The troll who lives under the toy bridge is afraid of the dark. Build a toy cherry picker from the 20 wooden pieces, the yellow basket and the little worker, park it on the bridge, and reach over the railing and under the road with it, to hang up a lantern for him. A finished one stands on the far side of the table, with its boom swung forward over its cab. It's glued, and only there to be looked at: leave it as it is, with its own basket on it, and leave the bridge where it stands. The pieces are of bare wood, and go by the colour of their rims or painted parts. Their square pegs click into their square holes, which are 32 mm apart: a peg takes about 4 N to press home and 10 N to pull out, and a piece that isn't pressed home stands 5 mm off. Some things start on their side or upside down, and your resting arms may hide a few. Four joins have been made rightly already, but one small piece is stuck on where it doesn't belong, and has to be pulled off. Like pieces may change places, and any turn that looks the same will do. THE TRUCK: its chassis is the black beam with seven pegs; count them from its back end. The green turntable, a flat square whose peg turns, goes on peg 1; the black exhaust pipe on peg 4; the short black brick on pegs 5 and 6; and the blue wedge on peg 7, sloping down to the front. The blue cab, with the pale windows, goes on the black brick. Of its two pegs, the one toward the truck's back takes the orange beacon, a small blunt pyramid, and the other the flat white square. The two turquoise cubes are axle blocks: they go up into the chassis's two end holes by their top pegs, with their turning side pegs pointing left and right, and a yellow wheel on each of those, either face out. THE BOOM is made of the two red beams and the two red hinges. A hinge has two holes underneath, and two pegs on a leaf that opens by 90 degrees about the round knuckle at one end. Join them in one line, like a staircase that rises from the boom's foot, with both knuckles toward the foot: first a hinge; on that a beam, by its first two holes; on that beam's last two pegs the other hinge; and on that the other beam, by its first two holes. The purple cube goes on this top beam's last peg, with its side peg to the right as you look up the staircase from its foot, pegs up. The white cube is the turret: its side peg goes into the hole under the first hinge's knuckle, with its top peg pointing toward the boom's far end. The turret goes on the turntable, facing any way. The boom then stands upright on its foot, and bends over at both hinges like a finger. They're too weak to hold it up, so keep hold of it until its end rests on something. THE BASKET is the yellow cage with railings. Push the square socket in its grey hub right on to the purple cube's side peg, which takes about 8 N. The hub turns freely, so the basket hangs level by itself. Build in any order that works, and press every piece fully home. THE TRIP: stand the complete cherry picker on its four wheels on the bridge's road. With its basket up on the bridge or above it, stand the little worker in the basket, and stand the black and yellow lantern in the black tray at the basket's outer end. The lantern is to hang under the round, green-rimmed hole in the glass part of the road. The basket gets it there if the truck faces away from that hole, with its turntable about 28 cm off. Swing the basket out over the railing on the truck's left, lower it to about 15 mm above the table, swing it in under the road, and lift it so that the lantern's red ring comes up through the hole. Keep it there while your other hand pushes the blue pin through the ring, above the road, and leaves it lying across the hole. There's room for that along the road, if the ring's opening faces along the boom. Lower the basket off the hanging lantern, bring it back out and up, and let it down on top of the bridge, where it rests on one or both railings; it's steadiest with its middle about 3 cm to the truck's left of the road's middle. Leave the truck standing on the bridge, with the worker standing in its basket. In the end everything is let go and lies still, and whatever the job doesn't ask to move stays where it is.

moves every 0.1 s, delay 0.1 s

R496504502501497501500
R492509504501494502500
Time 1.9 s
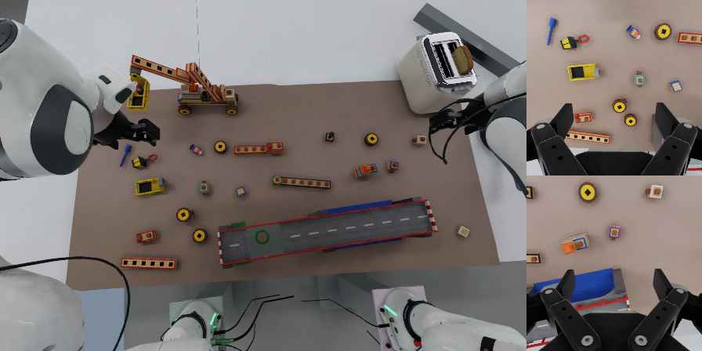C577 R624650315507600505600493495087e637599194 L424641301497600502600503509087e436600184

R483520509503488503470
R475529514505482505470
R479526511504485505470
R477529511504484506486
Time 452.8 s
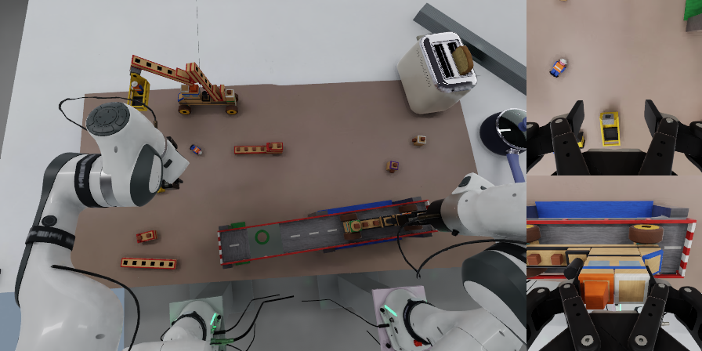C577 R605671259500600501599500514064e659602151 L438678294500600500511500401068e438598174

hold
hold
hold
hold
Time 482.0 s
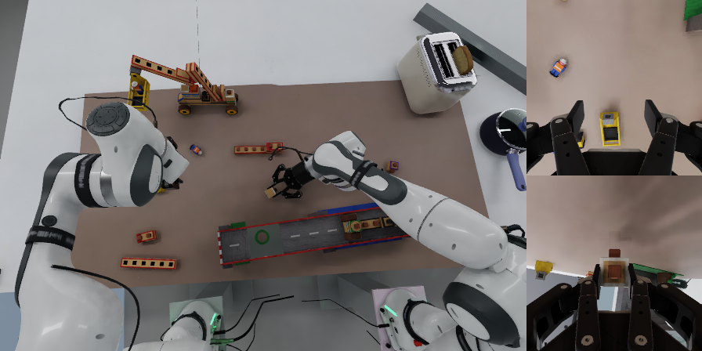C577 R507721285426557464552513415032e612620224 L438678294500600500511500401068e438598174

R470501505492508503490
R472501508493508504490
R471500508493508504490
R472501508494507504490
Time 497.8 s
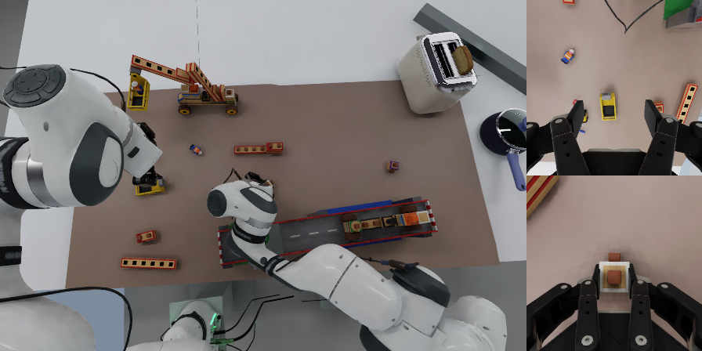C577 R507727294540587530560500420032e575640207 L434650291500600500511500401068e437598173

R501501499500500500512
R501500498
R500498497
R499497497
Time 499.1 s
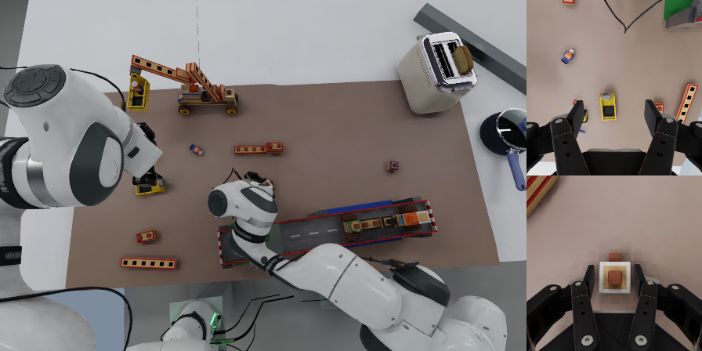C577 R507728294539587530560500420047e576640207 L434650291500600500511500401068e437598173

R502499499
R502500499
R502500499
hold
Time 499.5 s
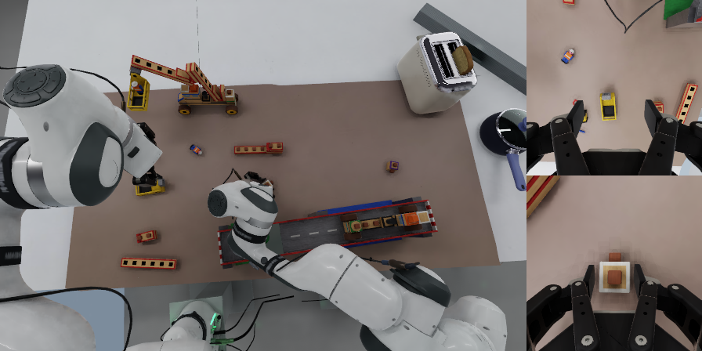C577 R507728294539587530560500420047e576640207 L434650291500600500511500401068e437598173

hold
hold
R500499499497500503510
R500498499495500506510
R500497499490500513510
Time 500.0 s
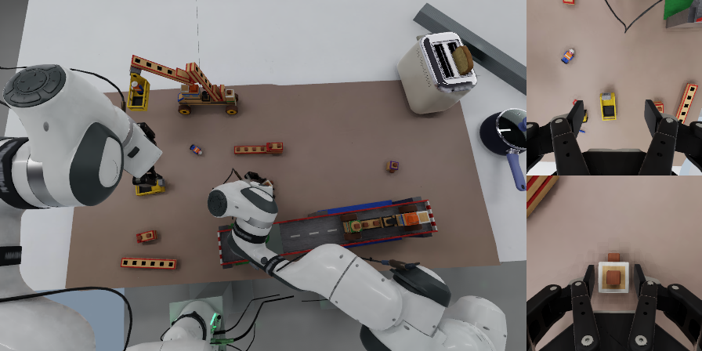C577 R507727294540587530560500420052e576639207 L434650291500600500511500401068e437598173

R499496499485500519500
R499496499481499524500
R500494499479499525500
R500496497479499526500
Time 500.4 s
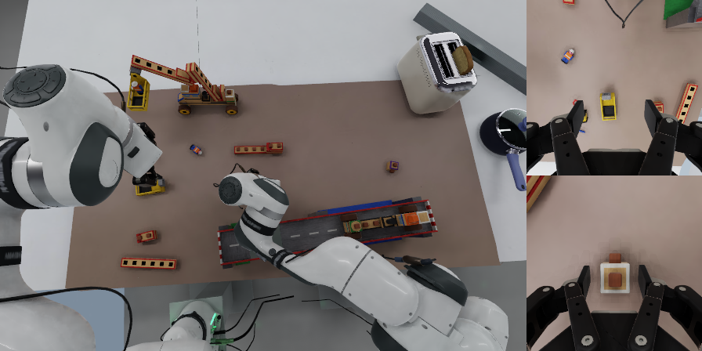C577 R507726294529593522559500420057e580635209 L434650291500600500511500401068e437598173

R498498496480499526500
R497500496481499526500
R496500496482499526500
R496500497482499526500
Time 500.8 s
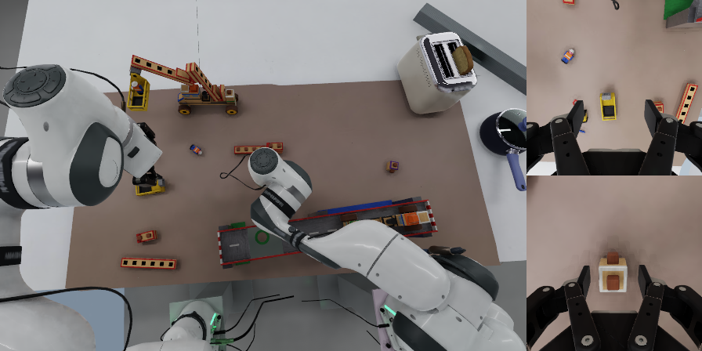C577 R507725294504600501559498420057e590627214 L434650291500600500511500401068e437598173

R496499499482499526500
R497497501483499526500
R496497502483500526500
R496497503483501527500
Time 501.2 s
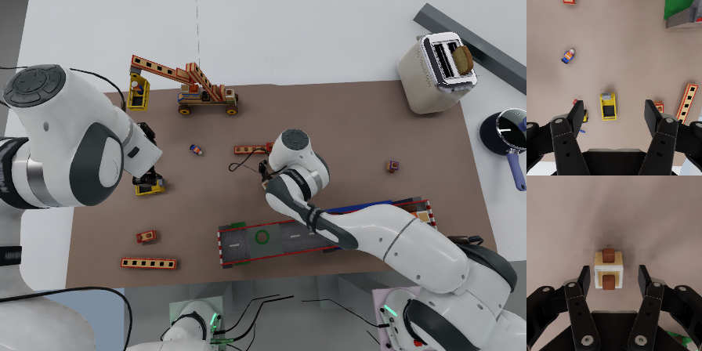C577 R507725292481597482560497420057e597625219 L434650291500600500511500401068e437598173

R496497503484501527500
R496499504484501527500
R496501505484501526500
R495503506485501523500
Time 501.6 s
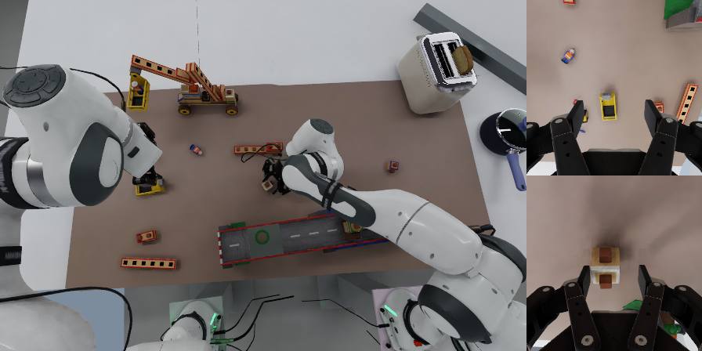C577 R507725291460585467561498421057e603625225 L434650291500600500511500401068e437598173

R493506508488501520500
R492506509492501515500
R491505510495501511500
R490502510497501508500
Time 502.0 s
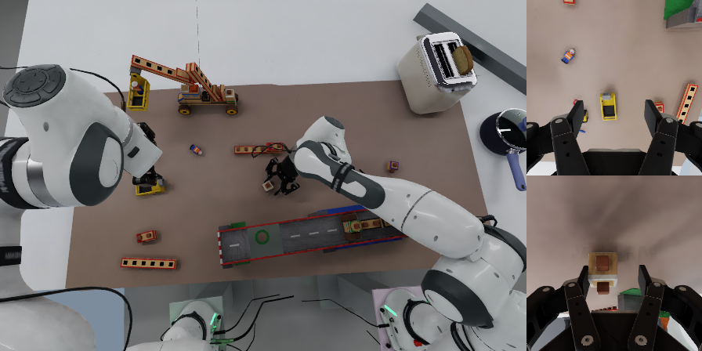C577 R508727290449575458561497421057e607627230 L434650291500600500511500401068e437598173

R490498511499501507500
R490497512499501507500
R491497513499501507500
R492497514499501507500
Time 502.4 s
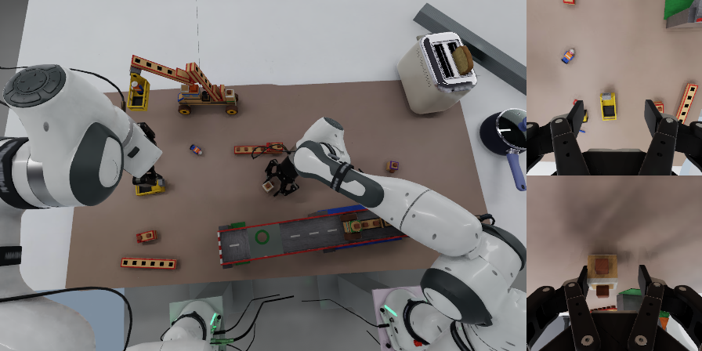C577 R507727289448574457561497421057e607628230 L434650291500600500511500401068e437598173

R494499513499501506500
R496501510499501504500
R497501505
R497501501
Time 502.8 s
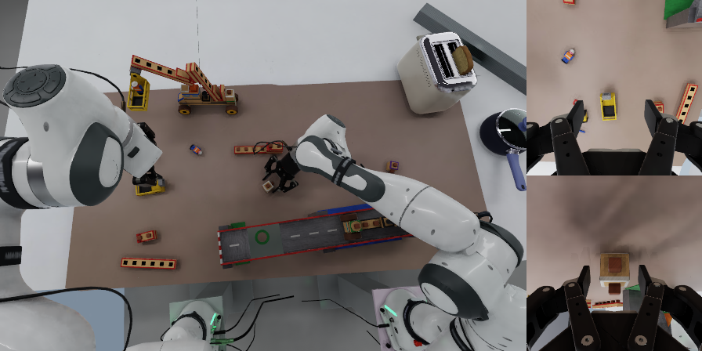C577 R506727293444571457560500420057e607630232 L434650291500600500511500401068e437598173

R498499499
R499498498
R501498498
R502499498
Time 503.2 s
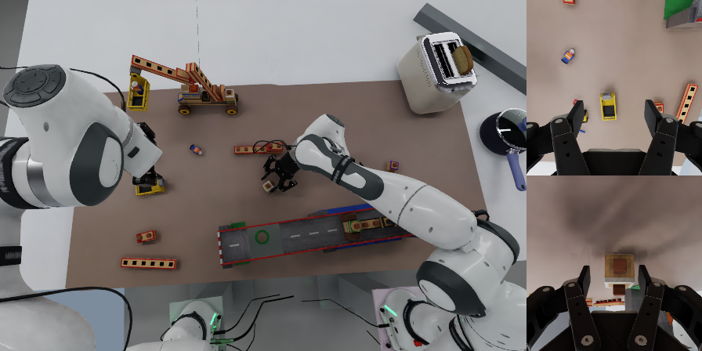C577 R505727293443570457560500420057e607631233 L434650291500600500511500401068e437598173

R502499498
R502499498
R502499498
R502499498
R502499498
R502499498
R502499498
R502500498
R502500498
R502500498
R502501499
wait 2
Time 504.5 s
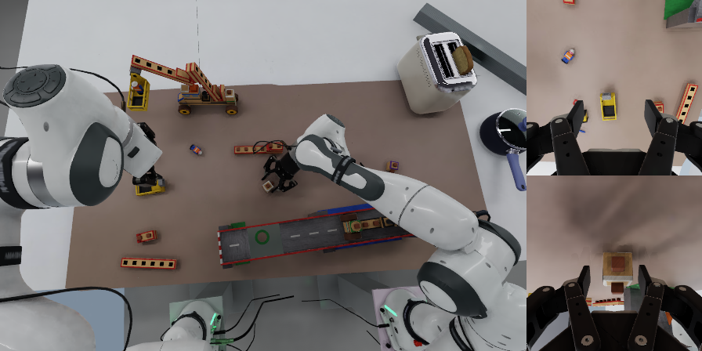C577 R506727293443570457561500420057e607630232 L434650291500600500511500401068e437598173

hold
hold
hold
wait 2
R499500500501500500460
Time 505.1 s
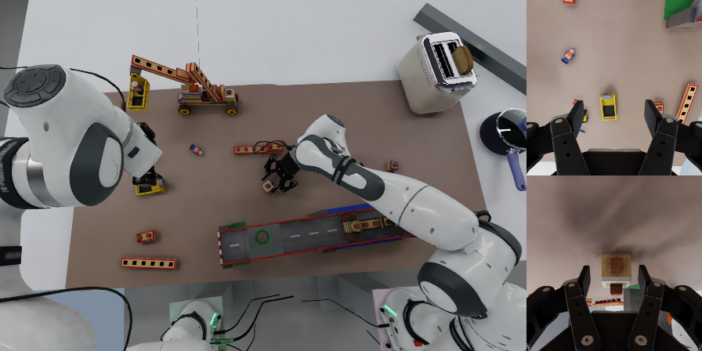C577 R506727293444570457560500420057e607630232 L434650291500600500511500401068e437598173

R499500501501500500460
R500500501501500500460
R500500501500500500460
R500501501500500500468
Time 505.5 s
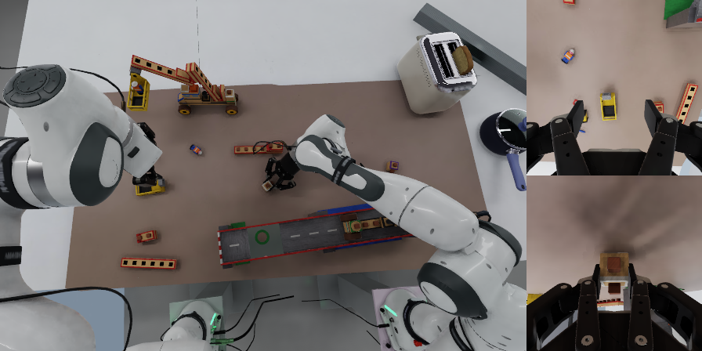C577 R506727292444571457560500420032e607630232 L434650291500600500511500401068e437598173

R500501501500500500468
R500501501500500500468
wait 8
R500496500
R500491500501499500490
R500486500504496502490
R500480501507493503490
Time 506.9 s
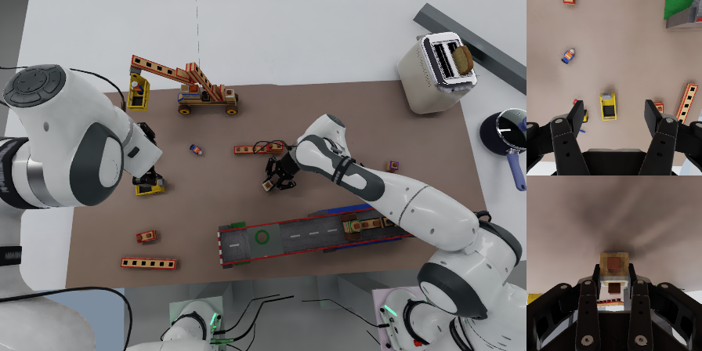C577 R506726293444571457560500420032e607630232 L434650291500600500511500401068e437598173

R500481500512487505490
R501485499516483506490
R501490499518480507490
R501494499519480507490
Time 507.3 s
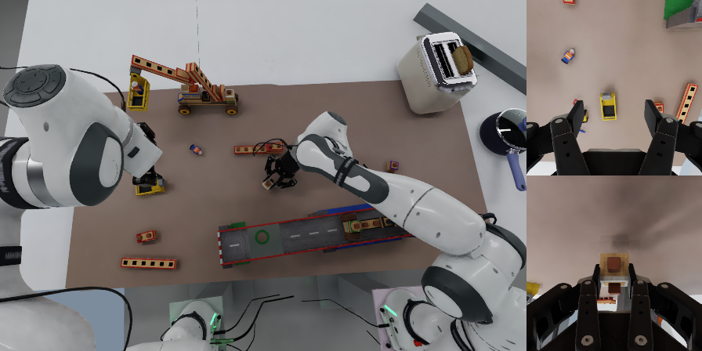C577 R506722293445573459568511428032e608628231 L434650291500600500511500401068e437598173

R501496499519479507490
R502496498519479507490
R503496497519479507490
R503496497520479507490
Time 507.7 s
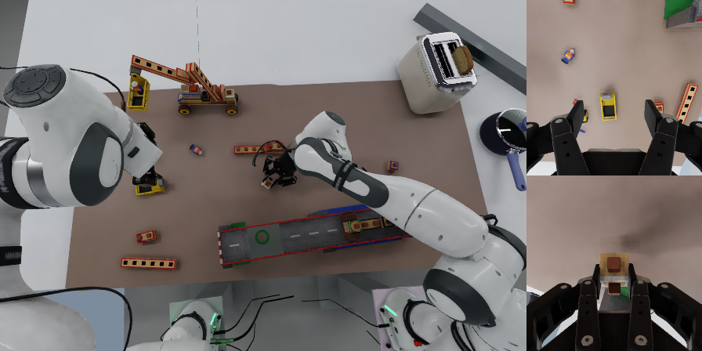C577 R505721294447575462578526443032e608627230 L434650291500600500511500401068e437598173

R504495496520479507490
R505495496520479507490
R506495496519479507490
R506495496519479507490
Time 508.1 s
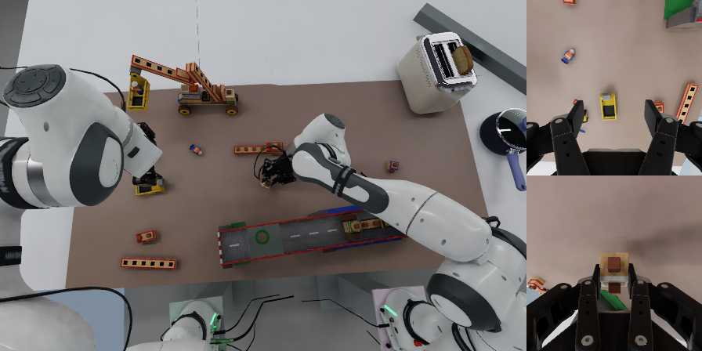C577 R504721295448579467585543469032e608625228 L434650291500600500511500401068e437598173

R507496497519479507490
R507496497519479507490
R507496497519479507490
R507496497519479507490
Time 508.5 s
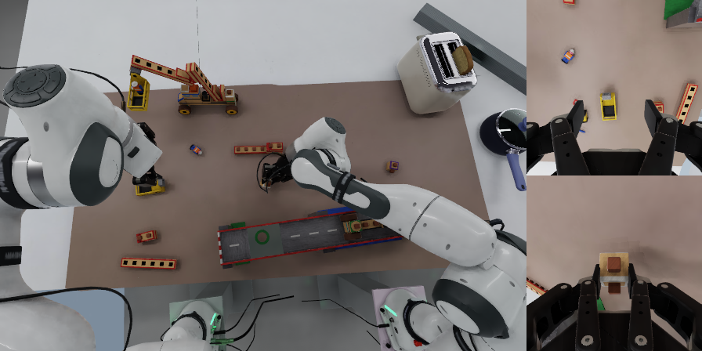C577 R504720295448581472585553495032e609623227 L434650291500600500511500401068e437598173

R507496497519479507490
R508496497519479507490
R508497497519479507490
R508497497519480507490
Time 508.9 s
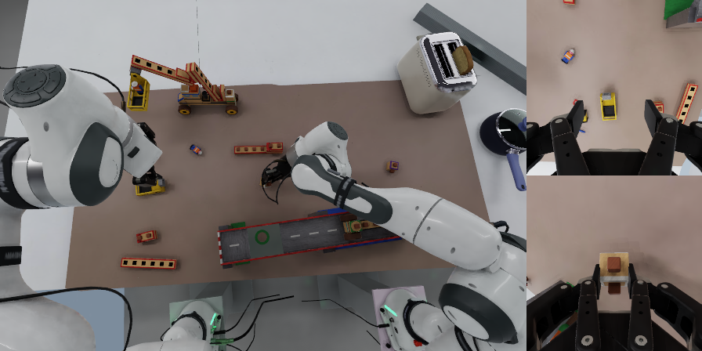C577 R504720295447582477579558522032e610621226 L434650291500600500511500401068e437598173

R507497497519480507490
R507497497519479507490
R507497496519479507490
R507497497519479507490
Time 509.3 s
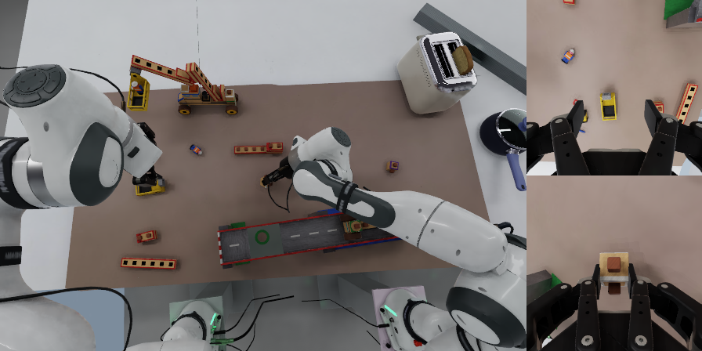C577 R504720296445582483568556548032e612620225 L434650291500600500511500401068e437598173

R506497497519480507490
R506497497518480507490
R505497496518480508490
R505496496518480508490
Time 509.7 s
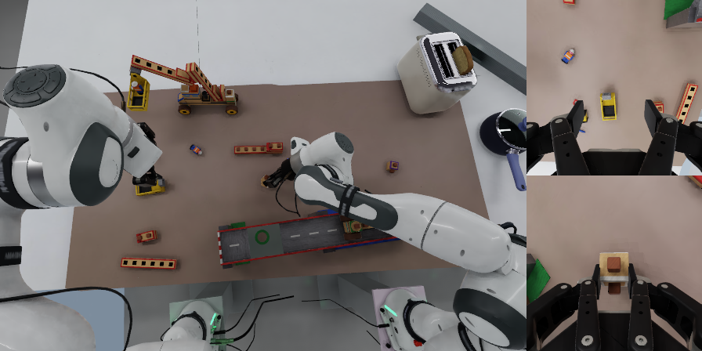C577 R505721296443581487552548570032e614619225 L434650291500600500511500401068e437598173

R504496497518480508490
R504496497517481508490
R503495497517481509490
R503496497517481509490
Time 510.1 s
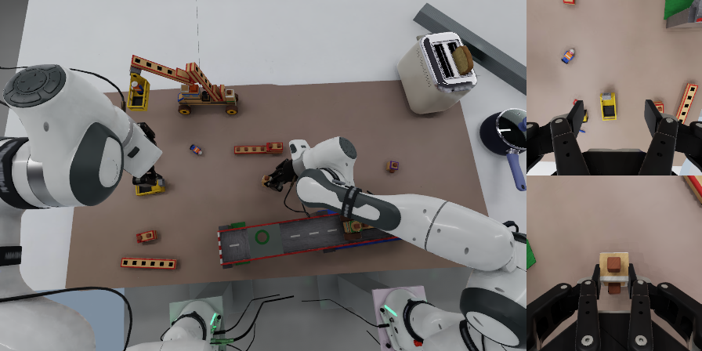C577 R505722296440579490533536587032e616618225 L434650291500600500511500401068e437598173

R502496497517480509490
R502497498517480509490
R501498499517481509490
R499499500517481510490
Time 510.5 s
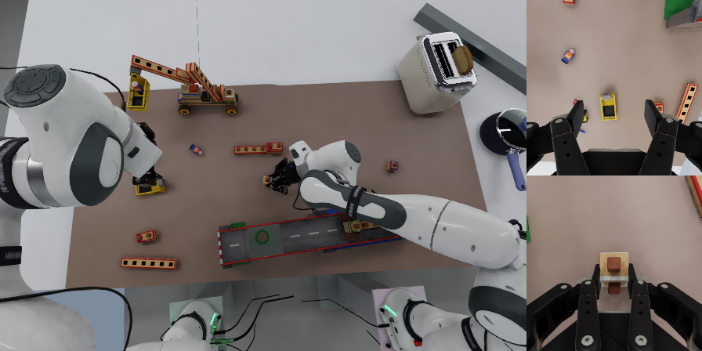C577 R506721295436577492512520597032e619618226 L434650291500600500511500401068e437598173

R498502500515483509490
R497504500513484509490
R497507501509488508490
R496508502506492506490
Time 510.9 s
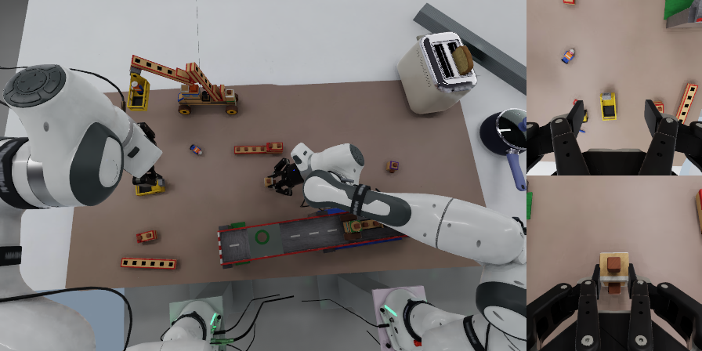C577 R507722295433574493494504600032e622618228 L434650291500600500511500401068e437598173

R496506502503496505490
R495506501501498504490
R495505501500499504490
R495503501500499504490
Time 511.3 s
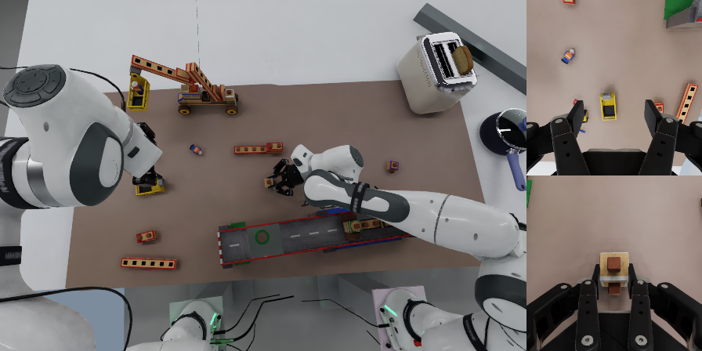C577 R507725295432573493489500599032e623620230 L434650291500600500511500401068e437598173

R496504501500499504490
R496504501500499504490
R496503501499500504490
R496502502499500504490
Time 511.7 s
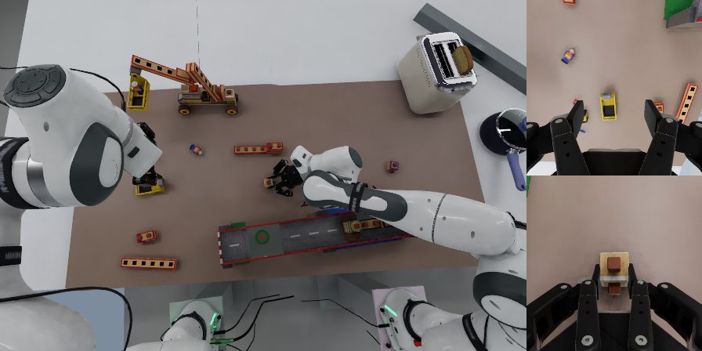C577 R507726295432573493489499599032e623621231 L434650291500600500511500401068e437598173

R497500502499500504490
R497500502499499503490
R497500502499499503490
R497500502499499503490
R497500502499500503490
R497500502
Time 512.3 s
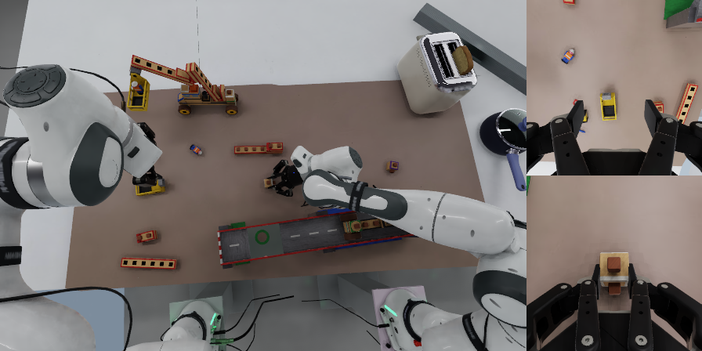C577 R507727295431572493489499599032e624622231 L434650291500600500511500401068e437598173

R497500501
R497500501
R497500501
R497500501
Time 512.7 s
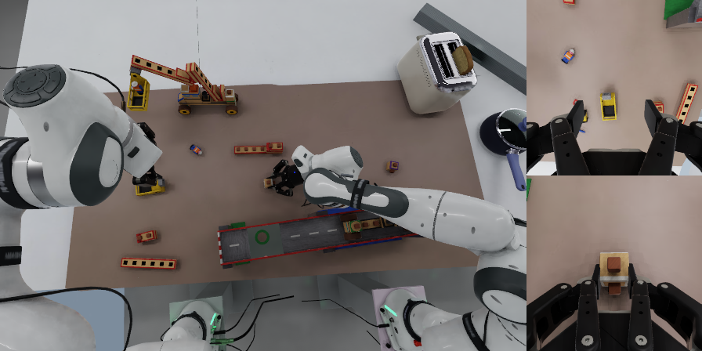C577 R507727295430571492489500599032e625622232 L434650291500600500511500401068e437598173

R498500501
R498500501501500500516
R498500501501500500516
R499500500501500500516
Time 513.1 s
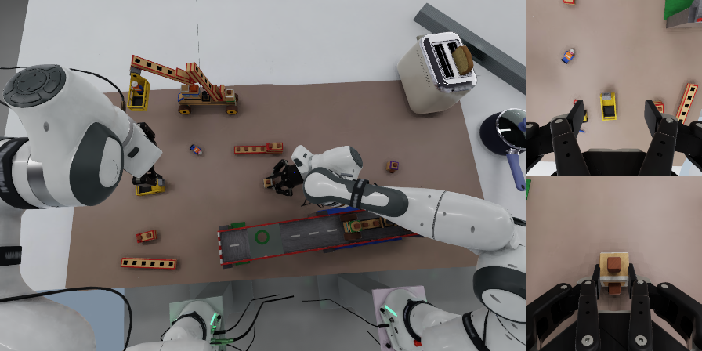C577 R506727295430571492489500599034e625623233 L434650291500600500511500401068e437598173

R499500500500500500511
hold
hold
R499498500
hold
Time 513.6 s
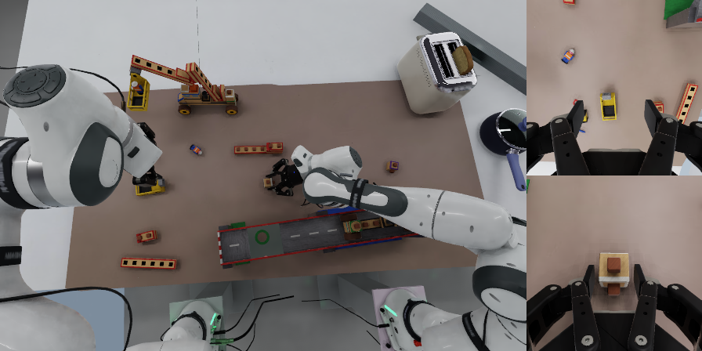C577 R506727296430571492489500599047e624623233 L434650291500600500511500401068e437598173

hold
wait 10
R501493499 L501502501500497500500
R501487499 L503505502500494500500
R501473499 L506511505500487500500
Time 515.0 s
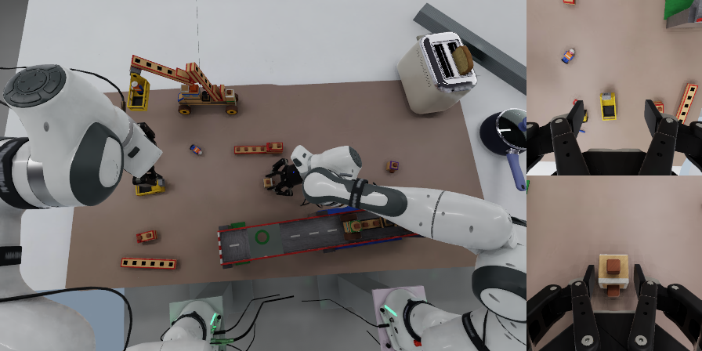C577 R506727296430571492488500599047e624623233 L434650291500600500512500401068e438598173

R502460498 L509516508500481500500
R511452498501500496500 L512519511500478500500
R521450498501500493500 L512521513500476500500
R524462497502500493500 L510517512499481500500
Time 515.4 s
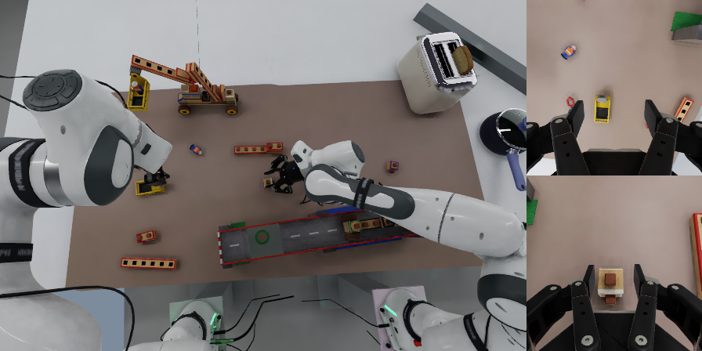C577 R504717296429570492489500599047e624619229 L437654292499600500529500404068e438598173

R535471498502500489510 L508517513499483499489
R544479498503500486510 L507516514499483499489
R552483498502500483509 L508517515500482499490
R557483498503500482500 L509518515499481499500
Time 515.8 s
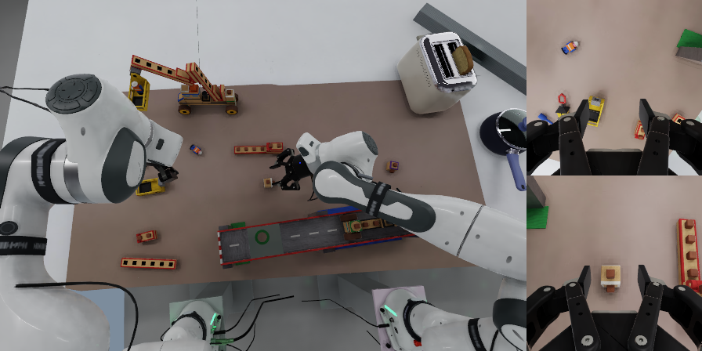C577 R510705298434574492488500599057e625612221 L439658294499600500546501411057e438598174

R559482498503500481500 L510518515499481499500
R561483498504500481500 L510518515499482499500
R550489497503500485500 L508514514499486499500
R550490497503501485500 L508514514499486499500
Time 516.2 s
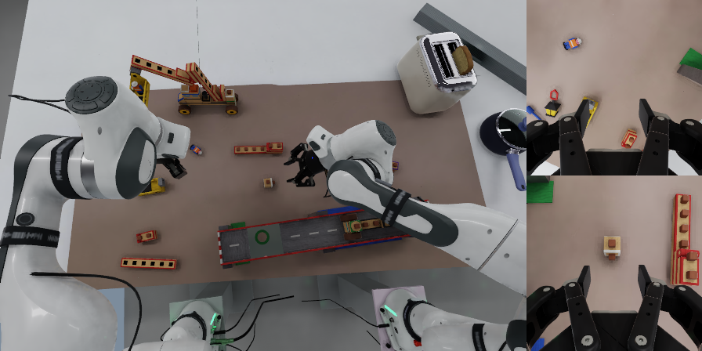C577 R521699299444582493488500599057e627608214 L441662296499600500560501420057e438598176

R552490497503501484500 L508514514500485499500
R556488499503501482500 L509516515500483499500
R547491498503501485500 L508514513499487499500
R548488499503501484500 L508515513499487499500
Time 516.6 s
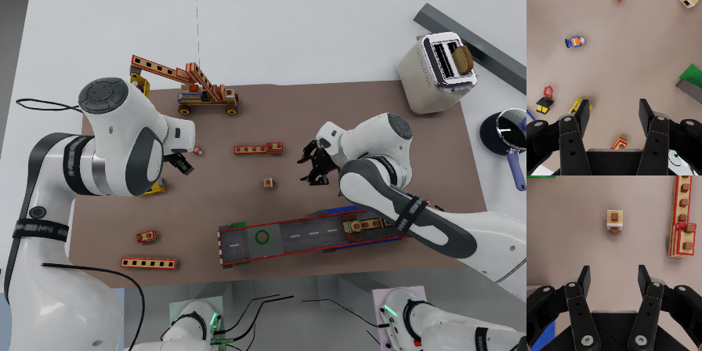C577 R534693299455589494488500599057e628604207 L444665298499600500572501431057e439599178

R550486500503501484500 L509515514499485499500
R555484502503501482500 L510517515499483499500
R545486503503501486500 L509514513499487499500
R546484504503501485500 L509515513499487499500
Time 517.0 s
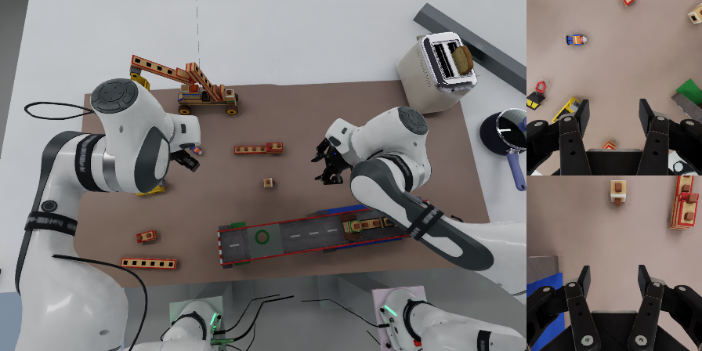C577 R545688299466594495488501599057e629602202 L445669300499600500581501441057e439599180

R548484504504501484500 L509515513500485499500
R553482505504501483500 L510517514500483499500
R544486505503501486500 L509514512499487499500
R546484505503501486500 L510516513499486499500
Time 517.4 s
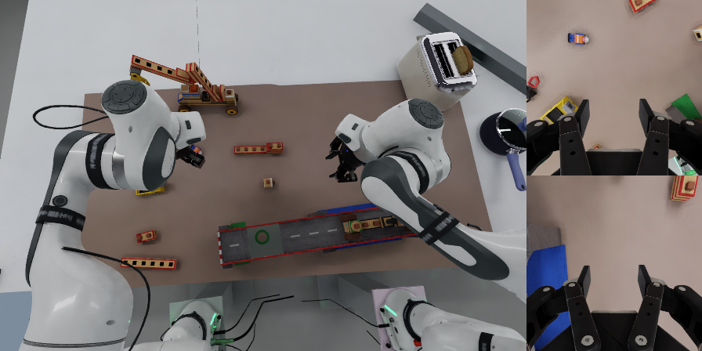C577 R555683299478597497487500599057e630601198 L447672301499600501588501453057e439599181

R549483505503501485500 L511517514499484499500
R551482506503501484500 L512518515499483499500
R548483505504501485500 L514521516499479500500
R543485505504501486500 L515524518499476500500
